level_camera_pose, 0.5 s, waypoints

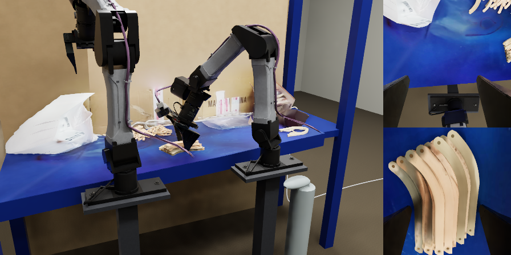R -33 437 1129, -46 87 -15, -30 1 95, 87. L -317 149 1046, -17 88 45, 93 -1 36, 87. Camera 455, 0 32 95, 100 0 0
R492609532454587485470501595087 L421537511483588545593499536087

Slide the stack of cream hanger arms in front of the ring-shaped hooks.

R490604532454587483468501595087
